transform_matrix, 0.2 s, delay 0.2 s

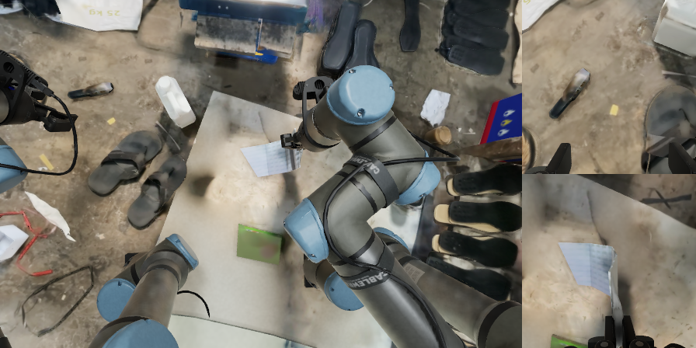R 390 -152 322, -4 0 -100, 11 -99 0, 9. L 487 431 272, 25 -9 -96, -61 -79 -9, 82. Camera 293 10 949, 4 -10 -99, -1 -100 10
right matrix: 0.994 0.105 -0.043 0.390 0.105 -0.994 -0.003 -0.152 -0.043 -0.002 -0.999 0.322; gripper: 0.009
left matrix: 0.753 -0.607 0.254 0.487 -0.606 -0.790 -0.089 0.431 0.255 -0.087 -0.963 0.272; gripper: 0.082

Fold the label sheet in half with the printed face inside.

right matrix: 0.994 0.106 -0.041 0.391 0.106 -0.994 -0.003 -0.164 -0.041 -0.002 -0.999 0.301; gripper: 0.000
left matrix: 0.718 -0.660 0.223 0.499 -0.660 -0.746 -0.085 0.438 0.223 -0.086 -0.971 0.255
